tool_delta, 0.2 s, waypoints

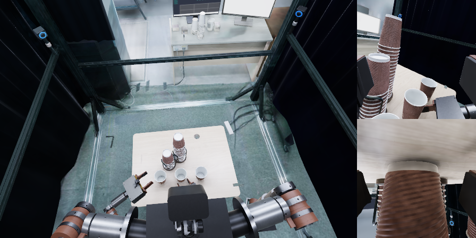R -2 1485 374, -36 52 78, -91 0 -42, 72. L -220 1222 339, 81 -14 58, 54 -25 -81, 72. Camera 1514, -2 85 53, 100 3 0

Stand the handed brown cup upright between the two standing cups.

R489500464500500500499
